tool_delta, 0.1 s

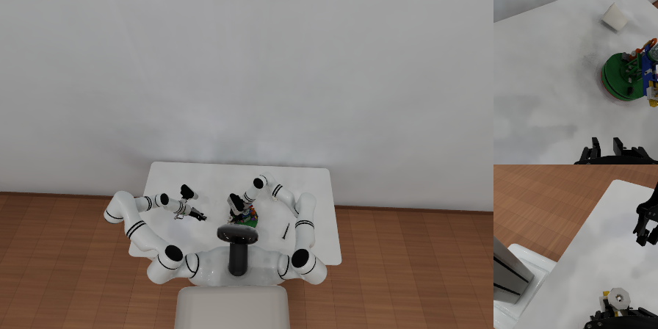R -59 1300 432, -43 87 -25, -52 -1 85, 17. L -217 1324 454, 45 89 9, 67 -26 -69, 24. Camera 1473, 1 86 50, 100 -1 0

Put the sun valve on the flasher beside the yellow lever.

R497500498500500500486 L500500500500500500499
